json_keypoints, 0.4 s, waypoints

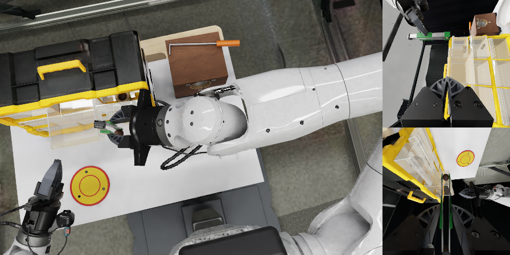R 312 167 394, 24 76 -61, -96 26 -7, 23. L 280 334 284, 85 -49 18, 16 -9 -98, 3. Camera 155 31 1025, 19 -4 -98, -21 -98 0
{"right": {"points": [282.5, 76.3, 466.5, 332.4, 161.7, 395.2, 291.4, 172.7, 392.4]}, "left": {"points": [177.7, 393.6, 262.1, 281.6, 333.4, 272.7, 277.9, 335.5, 295.5]}}

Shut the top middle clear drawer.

{"right": {"points": [302.5, 7.2, 362.4, 336.0, 98.4, 291.3, 316.5, 103.0, 290.8]}, "left": {"points": [212.1, 349.9, 255.4, 315.8, 291.3, 272.9, 311.9, 293.6, 292.3]}}
